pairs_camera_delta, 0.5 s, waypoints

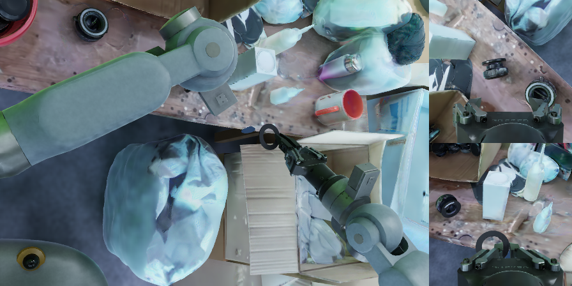R 146 -14 989, -49 -58 65, 83 -11 54, 11. L -77 -158 869, -20 -15 97, -81 57 -8, 82. Camera 858, 53 -12 -84

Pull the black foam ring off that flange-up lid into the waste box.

R: position x=+151 y=+113 z=+85 rotation rx=-7.9 ry=+1.9 rz=+15.3 grip=-11 | L: position x=+25 y=+5 z=+34 rotation rx=-6.3 ry=+2.8 rz=-16.7 grip=+1
